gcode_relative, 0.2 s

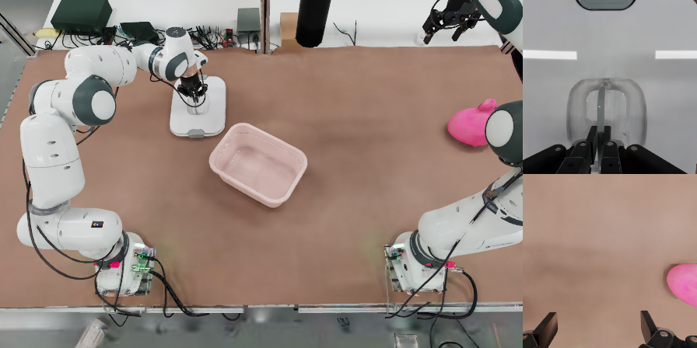R 566 -533 450, -7 -1 -100, 14 -99 0, 86. L 657 313 53, -1 0 -100, 4 -100 0, 7. Camera -201 23 1144, 41 0 -91, 0 -100 0

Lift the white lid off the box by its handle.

T2 G91 G1 X0.0 Y0.0 Z0.0 A0.0 B0.0 C0.0 S0.0
